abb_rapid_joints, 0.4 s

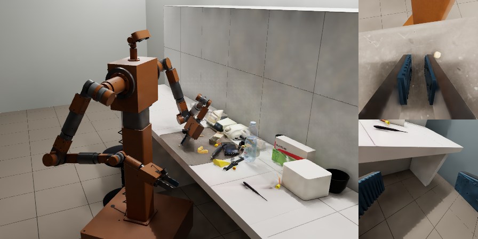R joints 68 -70 -83 -119 12 30 -8, 380 -398 45, 93 -2 -37, 9 -95 29, 88. L joints -110 -89 137 -114 -56 119 68, 259 104 29, -44 -31 -84, -58 82 0, 15. Camera 851 -1619 849, -32 88 -34, 94 34 0
T_ROB_R: MoveAbsJ [68.1,-70.5,-83.0,-119.4,11.9,29.8,-8.5], vmax, fine, tool0;
T_ROB_R: g_MoveTo 88.0;
T_ROB_L: MoveAbsJ [-109.7,-88.9,137.1,-114.0,-56.1,118.6,67.8], vmax, fine, tool0;
T_ROB_L: g_MoveTo 15.1;

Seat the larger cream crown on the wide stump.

T_ROB_R: MoveAbsJ [68.0,-70.8,-83.1,-119.4,11.6,29.7,-8.5], vmax, fine, tool0;
T_ROB_L: MoveAbsJ [-105.1,-85.7,138.2,-122.1,-56.3,117.2,61.6], vmax, fine, tool0;
T_ROB_L: g_MoveTo 16.1;
